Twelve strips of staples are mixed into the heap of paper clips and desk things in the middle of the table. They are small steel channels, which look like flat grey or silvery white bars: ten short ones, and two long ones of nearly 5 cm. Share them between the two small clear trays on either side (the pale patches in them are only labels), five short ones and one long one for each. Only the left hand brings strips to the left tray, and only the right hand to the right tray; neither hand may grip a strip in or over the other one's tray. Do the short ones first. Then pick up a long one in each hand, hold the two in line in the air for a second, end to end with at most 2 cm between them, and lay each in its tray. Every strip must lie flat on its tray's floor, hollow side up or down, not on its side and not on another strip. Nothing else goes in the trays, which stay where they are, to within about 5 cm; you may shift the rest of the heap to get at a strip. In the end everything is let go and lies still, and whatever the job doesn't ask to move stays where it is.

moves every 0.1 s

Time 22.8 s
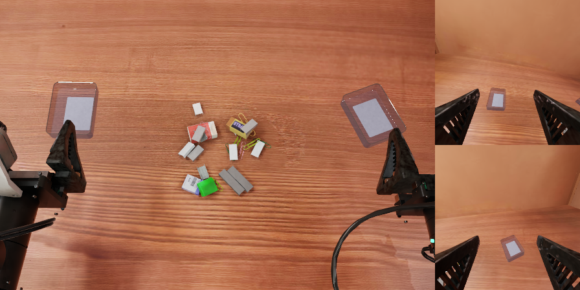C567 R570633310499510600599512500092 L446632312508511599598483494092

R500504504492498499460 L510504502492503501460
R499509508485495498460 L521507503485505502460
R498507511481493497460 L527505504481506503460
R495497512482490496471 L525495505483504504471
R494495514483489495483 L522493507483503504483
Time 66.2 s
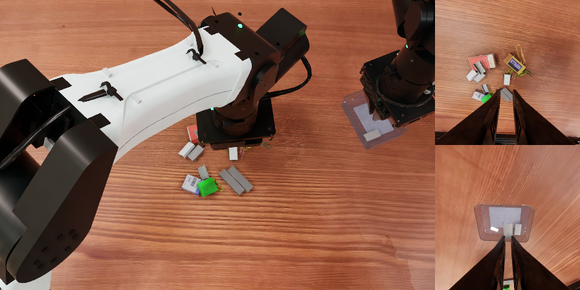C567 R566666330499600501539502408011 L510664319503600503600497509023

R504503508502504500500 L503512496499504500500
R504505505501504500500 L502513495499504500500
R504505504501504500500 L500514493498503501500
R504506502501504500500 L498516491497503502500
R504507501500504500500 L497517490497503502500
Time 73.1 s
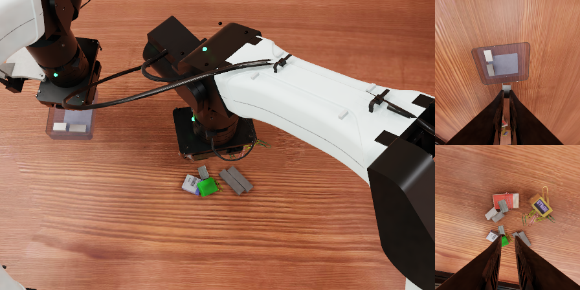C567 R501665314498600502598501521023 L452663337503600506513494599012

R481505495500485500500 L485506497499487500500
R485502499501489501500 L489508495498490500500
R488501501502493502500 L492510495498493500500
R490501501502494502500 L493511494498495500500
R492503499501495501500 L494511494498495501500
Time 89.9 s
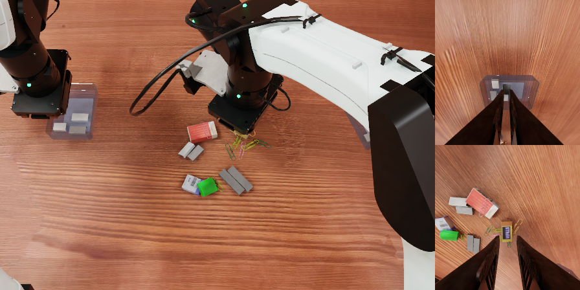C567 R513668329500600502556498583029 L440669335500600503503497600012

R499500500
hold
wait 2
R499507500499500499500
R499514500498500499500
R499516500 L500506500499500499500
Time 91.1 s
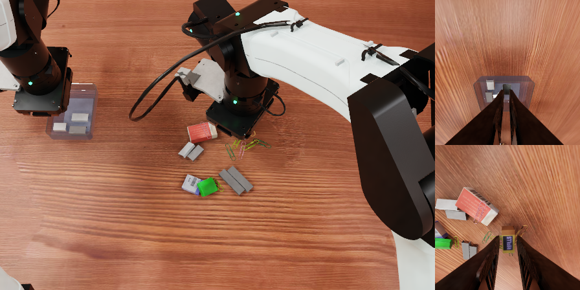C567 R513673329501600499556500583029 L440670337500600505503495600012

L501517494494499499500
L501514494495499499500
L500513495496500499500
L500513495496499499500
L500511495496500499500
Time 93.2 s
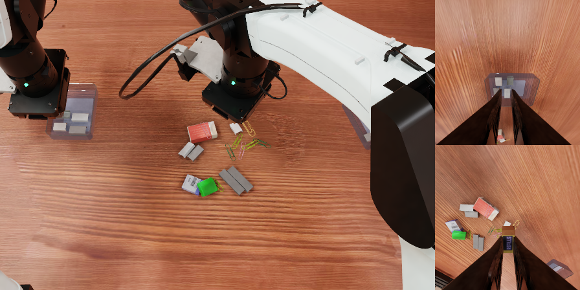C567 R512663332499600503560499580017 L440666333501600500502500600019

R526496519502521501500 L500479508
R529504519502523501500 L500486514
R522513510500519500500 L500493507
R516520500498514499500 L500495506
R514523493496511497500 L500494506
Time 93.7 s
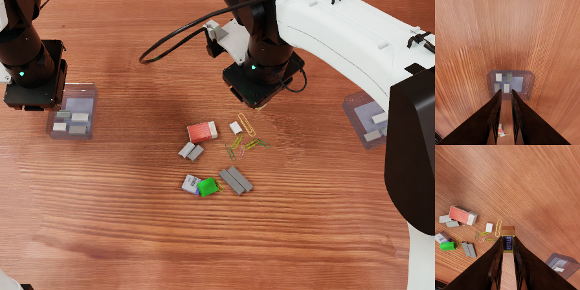C567 R519665337498600505577499564017 L440663335501600500502500600019

R511520493496508497500 L500495506
R510519493496505497500 L500496503
R510517494497503498500 L500498502
R510517494497502498500
R510517493497502497500
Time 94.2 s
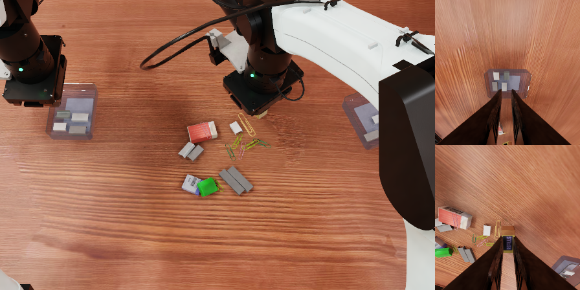C567 R520669336499600502579499561017 L440662336501600501502499600019

R510517493497502497500
R511517493497502497500
R510516493497501498500
R510513494497501498500
R509510495498501498500
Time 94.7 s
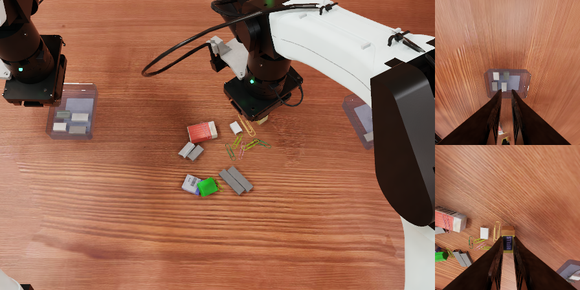C567 R520672335500600501580500560017 L440662336501600501502499600019

R509508496
R509508496
R509507495498501498500
R509507495
R507505497498501498514
R505503499499500499508
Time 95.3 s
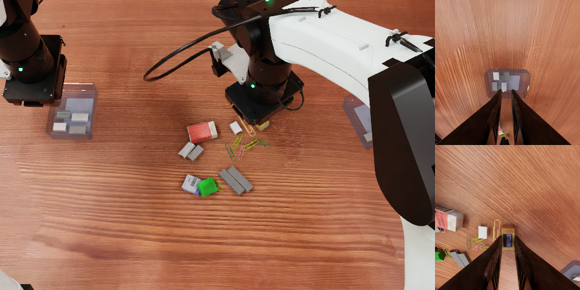C567 R521674334501600499580500560024 L440662336501600501502499600019

R503502500
R503501500
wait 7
R500492500502500501500
R499484501503500502500
R499475501505500502500
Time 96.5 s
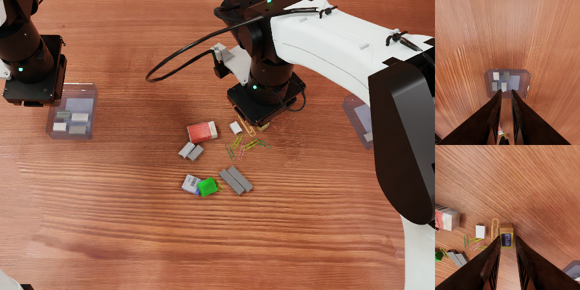C567 R522675333501600498580500560025 L440662336501600501502499600019

R498465503507500504500
R494459508507503504500
R490457512506505504500
R481465511506511504500
R472470508507517506500
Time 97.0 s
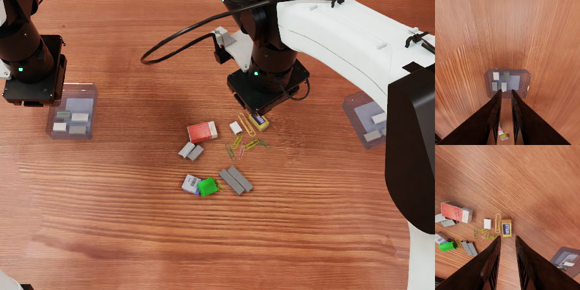C567 R521666335500600501583500555025 L440662336501600501502499600019

R469479499505521505500
R465483494505522505500
R471491495504521504500
R479497496502519503500
R485500498502515502500
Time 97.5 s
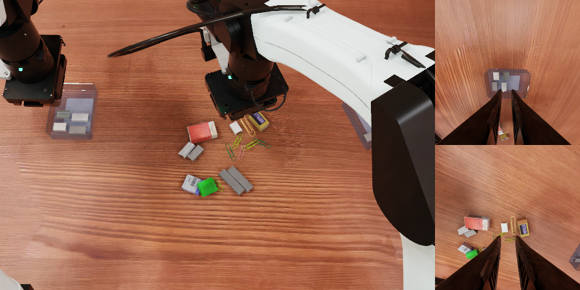C567 R513665331499600502593500536025 L440662336501600501502499600019

R490504498501510501500
R493508497500506501500
R495509496499504500500
R496509495
R496509496
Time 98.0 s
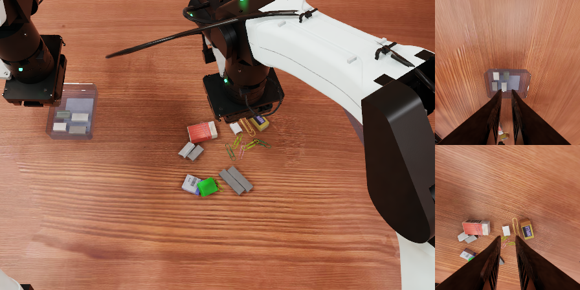C567 R512668331500600501595500530025 L440662336501600501502499600019

R496508496499501500500
R496508495
R495505496
R495502497
R494500498
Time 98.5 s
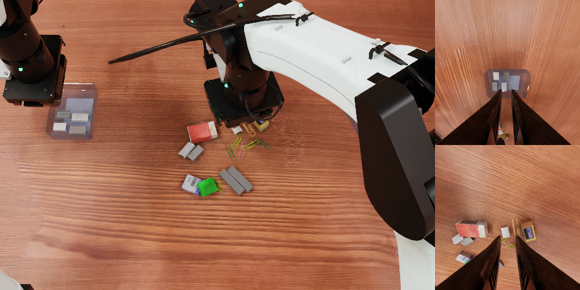C567 R513671330500600500595500530025 L440662336501600501502499600019

R494500498
R494500498
R494500498
R495500498
R497500499
hold
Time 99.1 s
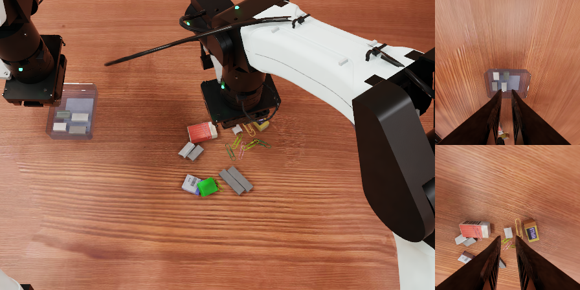C567 R512671330500600500596500530025 L440662336501600501502499600019

hold
hold
R500500499500495500500
R500500499500490499500
R501500499500486499500
R501499500500483499500
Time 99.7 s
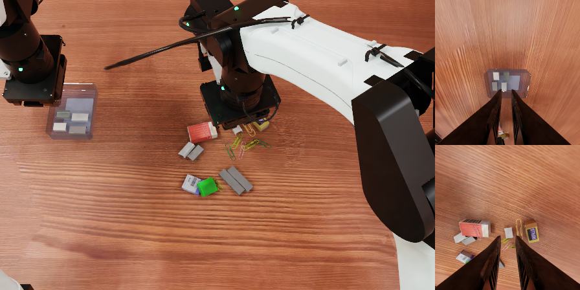C567 R512671330500600500594500535025 L440662336501600501502499600019

R501506500499486499500
R501513500499490499500
R501515500498494498500
R501513499498496498500
R501507500499496499500
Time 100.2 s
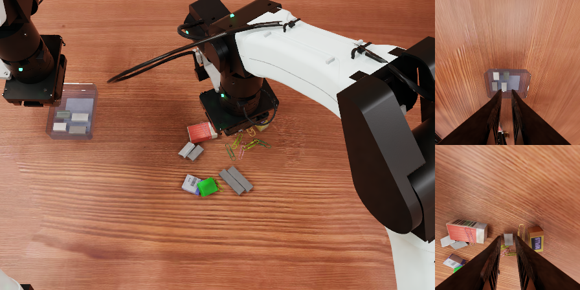C567 R512676329502600498591499543025 L440662336501600501502499600019

R500501501500497500500
R500499501501497500500
hold
hold
hold
hold
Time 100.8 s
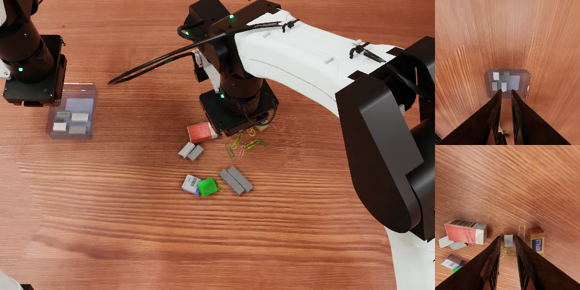C567 R512676329502600498590499544025 L440662336501600501502499600019

hold
hold
hold
R500499501500500500483
R500499501500500500483
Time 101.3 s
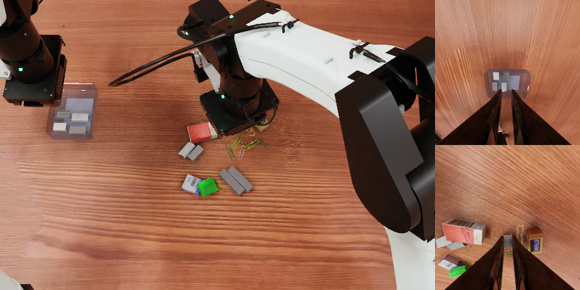C567 R512676330503600499589498545013 L440662336501600501502499600019

R499499500500500501493
hold
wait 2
R498491500501500502505
R498483501502500503500
R498474501503500504500
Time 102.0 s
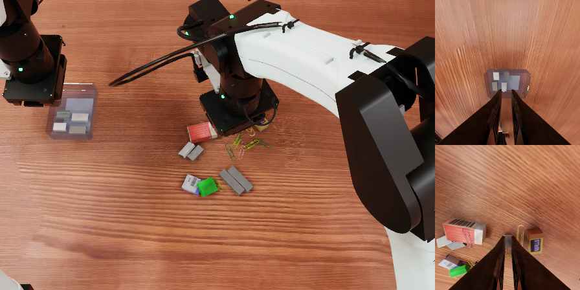C567 R512676330502600499589498545012 L440662336501600501502499600019

R498466502505500505500
R498460507505496504500 L513493502503504501514
R499459510504491502500 L525486503506509501514
R508466513504484501500 L536485500506513501507
R517471516505479502500 L543485495506515500500
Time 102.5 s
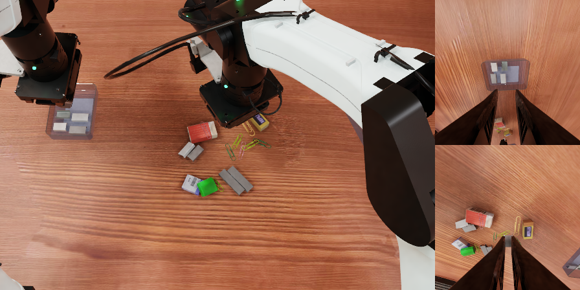C567 R512667330501600501585499552012 L445661337501600503508497600032

R527477513505475501500 L543491490505515500500
R534480512505474500500 L543498485503516500500
R537485506504472499500 L543501483501516500500
R536488506503471498500 L543501483501516500500
R536489507504471498500 L543500484502516500500
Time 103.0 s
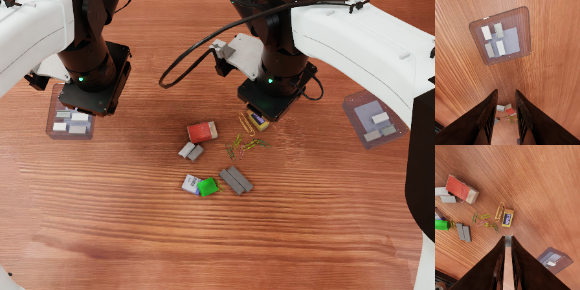C567 R524663332500600502565499576012 L462659333502600505528494596032

R536489507504471498500 L543499483502516500500
R537490507505470498500 L542499483502516500500
R536490507505470497500 L542499483502516500500
R537490507504470497500 L541500483502516500500
R537491506504470497500 L541501484502516500500
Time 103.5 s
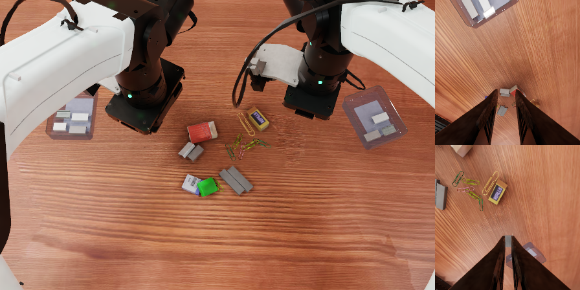C567 R537663333501600503535497593012 L480659327504600506547493588032

R537491507504470497500 L541502485502516499500
R537491506504470497500 L542503486502516499500
R537491506504470497500 L536512486500515501500
R537492505504470497500 L529520486498514502500
R537493504504470497500 L515529488497510503500
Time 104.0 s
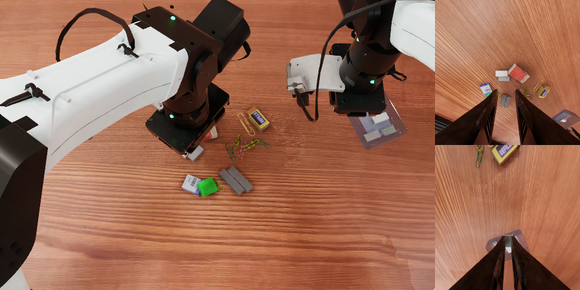C567 R552663334500600506498494600012 L495662321505600505563493577032

R537493504503470497500 L505532489496507503500
R526492503503478497500 L499526488496505503500
R521498500502481498500 L497520487496504503500
R518502498500483498500 L499512490498504502500
R518505496499484498500 L500510491498504502500
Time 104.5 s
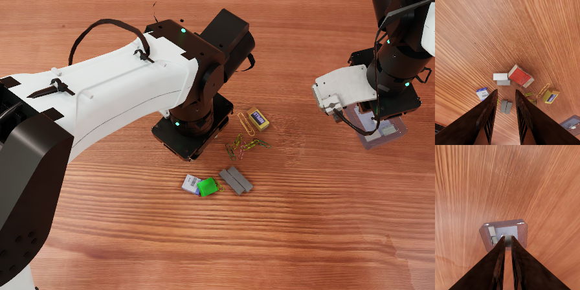C567 R561664334501600506473494596012 L495667320504600504565494576032

R515502498500489499500 L500509490498504502500
R510505497499493499500 L500509491498504502500
R506505498499497499500 L500508493498503502500
R505507498 L500505496
R505508497 L499503498
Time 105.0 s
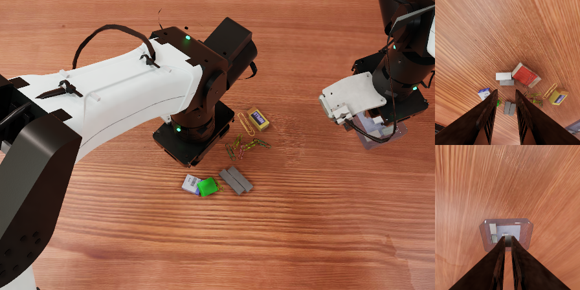C567 R563666333501600506464494593012 L495669318502600502567497574032

R505509496497501500500
R505509495497501500500
R505510496497501500500
R504509497497501500500
R504506498
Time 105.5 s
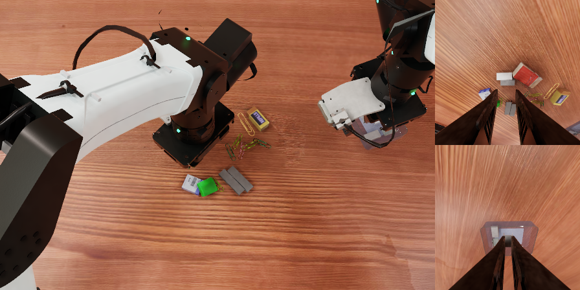C567 R563668332501600505463495593012 L495669318502600502567497574032

R504504498
R504504499
R504504499
R504504499
R503503499
R502501499
hold
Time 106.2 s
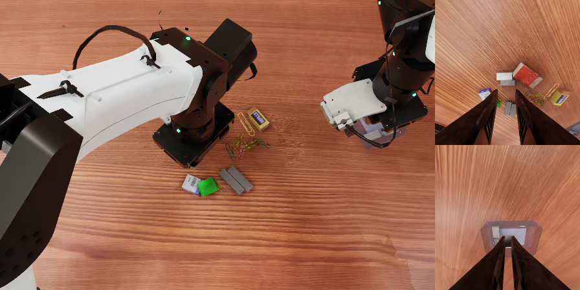C567 R564669332501600504464497593012 L495669318502600502567497574032

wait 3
L500507500
L500515501499500501500
L499516500
L499514499
L500506499
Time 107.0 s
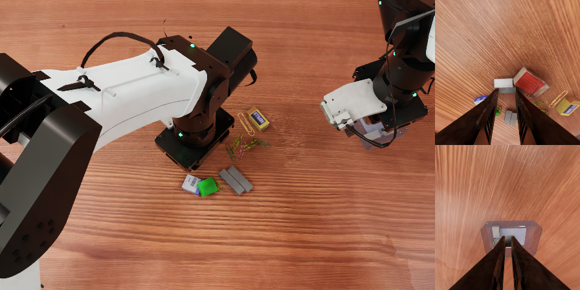C567 R564669332501600504464497593012 L495674318501600501567499574032

L500502500
R500507500499500499500
R501513499498501499500
R501516499497501499500
R501514499
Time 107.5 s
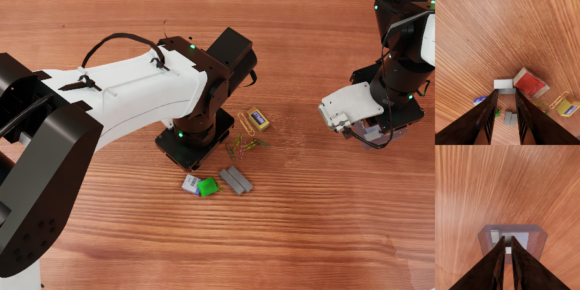C567 R564673332501600501464499593012 L495675318501600501567499574032

R501510499498501499500
R501506498
R501503498
hold
hold
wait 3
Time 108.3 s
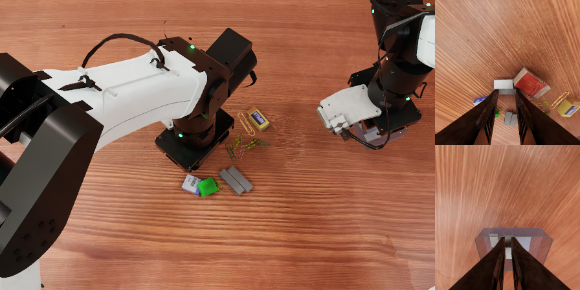C567 R564675332501600500464501593012 L495675318501600501567499574032

R501501499500500499514 L500500500499500500487
R502501499500500499508 L500500500499500500487
R502501499 L500500500500500500493
L500500500500500500494
L500500500499500500494
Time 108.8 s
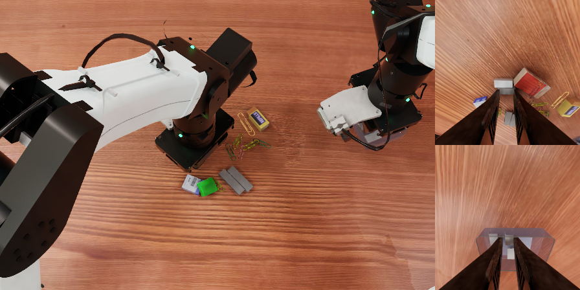C567 R565675331501600499464501593020 L495675318501600501567499574025

L500500500499500500494
L500500500500500500505
R500491501502500500500 L501492501501500499500
R500483502504500500500 L501485501502500498500
R500476502506500500500 L502476502504500497500
R500469503508500501500 L503467503506500496500
R500470502507501501500 L505458511507503495500
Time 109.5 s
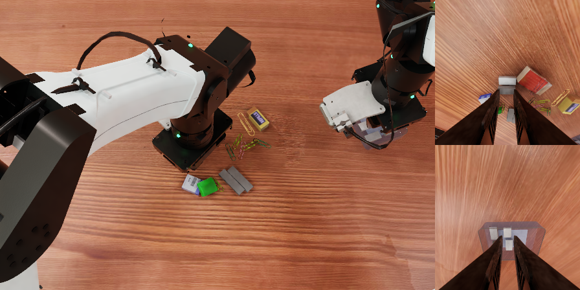C567 R565670332502600504464497593020 L494672317500600500568500574025

R499474501506500501500 L506454519507506496500
R486476503503498501500 L495461524507511497500
R474473506501495501500 L483469525507515497500
R474473511502495501500 L478477519506512498500
R465478512505494501510 L478478518506513498500
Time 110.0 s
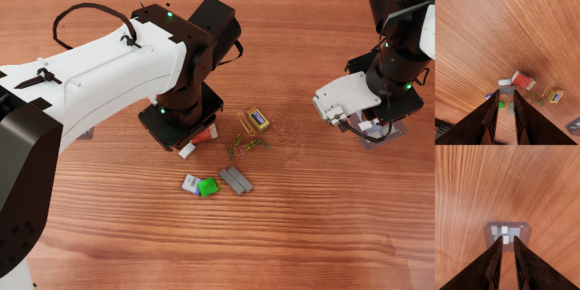C567 R559664332502600505461496592022 L490665322501600501576498565025

R461487504503493501510 L478479516506514499500
R457490499502492501505 L475481516505514499500
R456490499502492502500 L473482515505515499500
R455490499502493502500 L472483515505515500500
R456491499502493502500 L473483513506515500500
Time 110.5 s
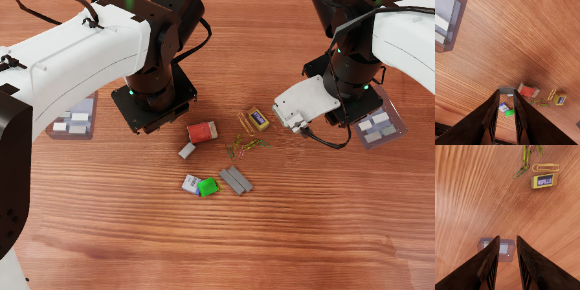C567 R543662331501600506450495587029 L481664328502600502586497552025

R454492498502493502495 L473484513505515500500
R453493497502493502495 L471485512505516500500
R454493497501493502500 L471487511505515501500
R454493496501493502500 L471487511505515501500
R453493496501493502500 L471487511504516501500
